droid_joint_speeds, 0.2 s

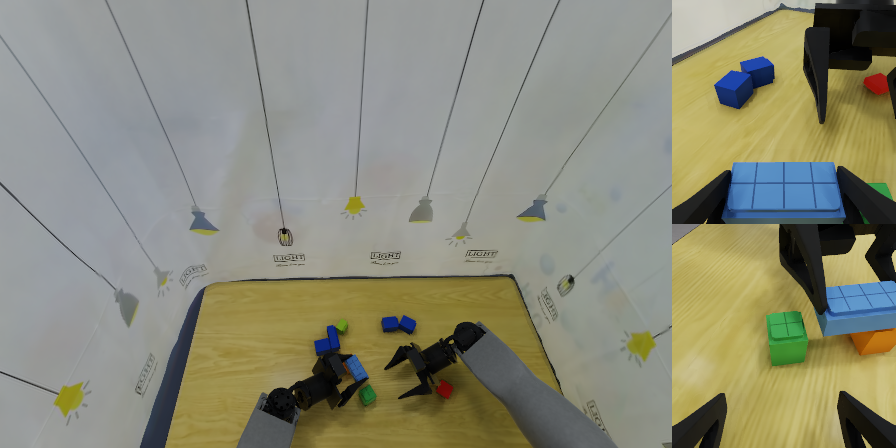R joints -8 -26 33 66 4 26 79, 386 -94 52, -33 80 -50, 93 38 -1, 69. L joints -15 8 -13 -81 -10 -12 42, 410 6 67, 47 -82 -33, -87 -50 -1, 63. Torso joints -104. Base. Camera 157 60 931, 64 -1 -77, 0 -100 1

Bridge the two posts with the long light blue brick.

[0.00, 0.00, 0.00, 0.00, 0.00, 0.00, 0.00, 0.23, 0.00, 0.00, 0.00, 0.04, 0.00, -0.03, -0.01, 0.75, 0.000, 0.000, 0.000, 0.00]
